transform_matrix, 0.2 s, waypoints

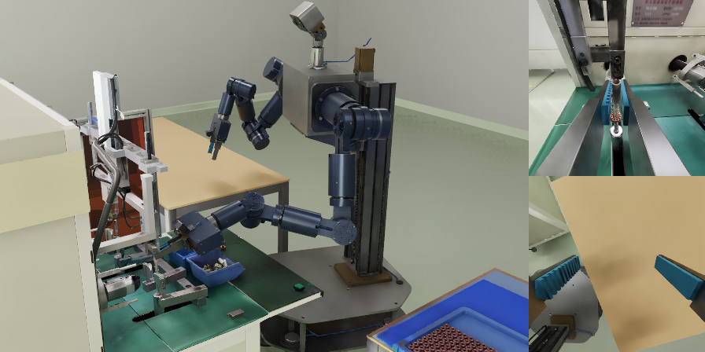R 379 -423 120, 30 2 -95, 0 -100 -2, 92. L 700 553 176, 92 28 -27, 29 -96 1, 10. Base. Camera 796 2010 917, -24 -91 -34, -97 26 0
right matrix: 0.953 -0.005 0.304 0.379 -0.011 -1.000 0.017 -0.423 0.304 -0.020 -0.953 0.120; gripper: 0.092
left matrix: 0.253 0.288 0.924 0.700 0.082 -0.958 0.276 0.553 0.964 0.006 -0.266 0.176; gripper: 0.010
base: 0.000 0.000 0.000

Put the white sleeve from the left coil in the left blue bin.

right matrix: 0.952 -0.003 0.306 0.379 -0.010 -1.000 0.020 -0.422 0.306 -0.022 -0.952 0.121
left matrix: 0.259 0.288 0.922 0.696 0.080 -0.958 0.277 0.552 0.963 0.002 -0.271 0.213; gripper: 0.005
